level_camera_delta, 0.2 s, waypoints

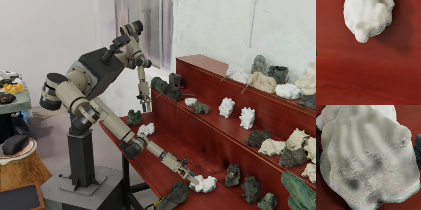R 178 829 1274, 80 49 -34, -17 -35 -92, 68. L -67 741 1907, 15 92 -36, -35 39 85, 75. Camera 861, 0 34 94, 100 0 0

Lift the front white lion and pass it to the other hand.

R499500504500499500459 L500500500500500500501
